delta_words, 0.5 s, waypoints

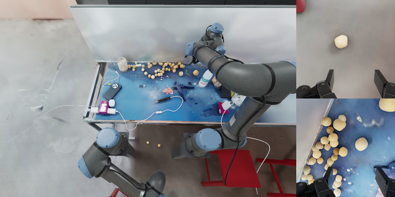R 313 767 759, -29 95 11, 46 24 -85, 67. L 42 1668 -208, -18 97 15, -33 -20 92, 65. Camera 952, -1 88 47, 100 1 0

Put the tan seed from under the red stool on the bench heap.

R right 0 tipaway 0 close 1 L left 48 down 78 near 25 tipnear 11 cw 3 tipright 4 open 1
